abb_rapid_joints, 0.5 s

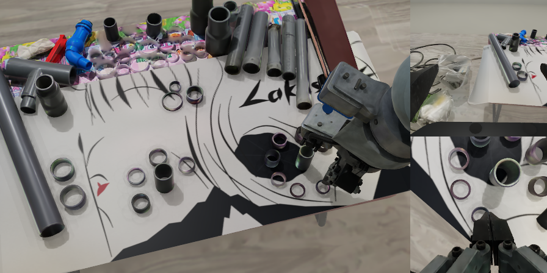R joints 39 39 -96 123 135 -30 51, 373 -161 19, 20 5 -98, 42 -91 4, 2. L joints 101 -63 -72 -135 -39 35 25, 415 320 217, 91 -28 -30, -29 -96 2, 101. Camera 221 154 705, 39 -27 -88, -57 -82 0
T_ROB_R: MoveAbsJ [39.3,39.4,-96.2,123.1,135.4,-30.4,51.1], vmax, fine, tool0;
T_ROB_R: g_MoveTo 2.1;
T_ROB_L: MoveAbsJ [100.8,-62.5,-71.8,-134.8,-39.1,35.0,25.4], vmax, fine, tool0;
T_ROB_L: g_MoveTo 101.4;

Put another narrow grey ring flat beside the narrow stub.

T_ROB_R: MoveAbsJ [40.7,40.8,-98.5,122.9,135.3,-28.8,50.1], vmax, fine, tool0;
T_ROB_R: g_MoveTo 17.1;
